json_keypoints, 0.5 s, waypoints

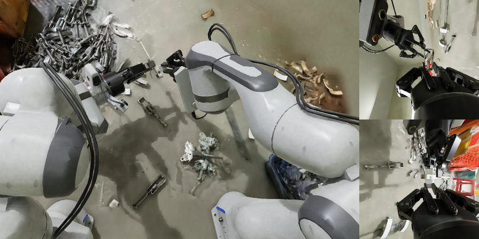R 496 -28 180, 40 56 -73, 65 39 65, 23. L 501 25 178, 50 -87 -1, 15 9 -98, 31. Camera 120 109 1047, 22 -20 -96, -4 -98 19
{"right": {"points": [448.0, -95.0, 267.6, 481.8, -35.9, 166.5, 509.5, -19.5, 194.3]}, "left": {"points": [440.9, 129.2, 179.4, 504.6, 27.6, 153.4, 497.2, 22.9, 203.4]}}

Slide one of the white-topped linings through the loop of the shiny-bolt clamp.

{"right": {"points": [443.9, -93.9, 269.7, 486.5, -33.4, 174.7, 499.8, -25.8, 187.6]}, "left": {"points": [440.4, 125.1, 162.7, 498.0, 19.8, 152.9, 502.7, 22.5, 172.2]}}
